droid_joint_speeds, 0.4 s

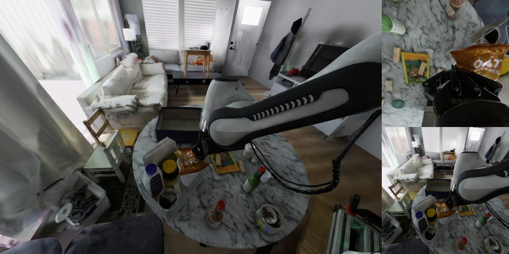R joints 29 17 -16 -117 13 137 29, 590 153 151, 3 8 -100, 42 90 9, 4. Camera 379 434 601, 57 -54 -63, -66 -75 5

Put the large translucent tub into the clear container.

[-0.03, 0.00, 0.03, 0.00, -0.01, 0.01, 0.01, 1.00]
